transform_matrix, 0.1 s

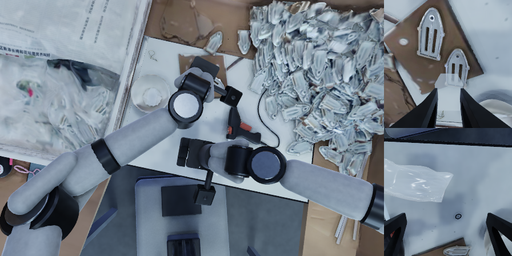R 315 -49 106, 5 20 -98, 22 96 20, 89. L 511 -59 93, 20 -7 -98, -85 48 -21, 24. Camera 322 9 769, 10 -6 -99, -6 -100 6
right matrix: -0.975 0.218 0.046 0.315 0.223 0.955 0.195 -0.049 -0.002 0.201 -0.980 0.106; gripper: 0.089
left matrix: -0.482 -0.852 0.203 0.511 -0.875 0.479 -0.067 -0.059 -0.041 -0.210 -0.977 0.093; gripper: 0.024

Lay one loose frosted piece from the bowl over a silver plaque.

right matrix: -0.975 0.219 0.047 0.315 0.224 0.955 0.194 -0.049 -0.002 0.200 -0.980 0.106; gripper: 0.090
left matrix: -0.612 -0.746 0.263 0.514 -0.787 0.606 -0.114 -0.105 -0.074 -0.277 -0.958 0.095; gripper: 0.018
